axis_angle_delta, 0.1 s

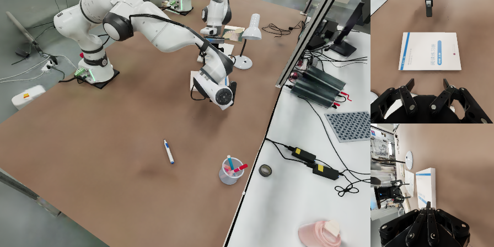R 642 -343 70, -33 69 -64, 27 -58 -77, 0. L 534 -114 49, 18 -38 -91, -91 -42 0, 88. Camera 861 -1163 862, -24 54 -80, 88 47 6

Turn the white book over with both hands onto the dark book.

right position: -0.3 0.0 -3.0; rotation: -0.98 -0.10 -0.18 0.3
left position: 0.1 -0.2 -1.9; rotation: -0.31 0.17 0.93 0.3; gripper: 8.8
